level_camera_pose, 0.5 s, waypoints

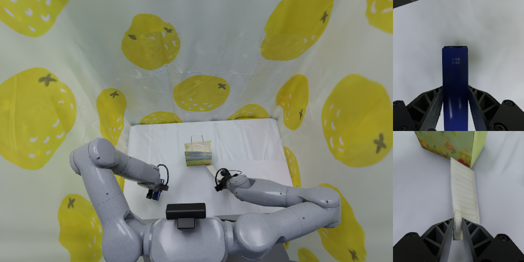R 107 1163 311, -29 88 38, 85 6 52, 8. L -240 1169 270, -1 100 0, -97 -1 24, 29. Camera 1239, -2 88 47, 100 2 0
R527791328471588538585506552008 L440792318499600500403499524029

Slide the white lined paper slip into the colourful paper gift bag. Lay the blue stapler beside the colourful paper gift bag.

R539782327456581539574508566000 L441792317501600500409500459000
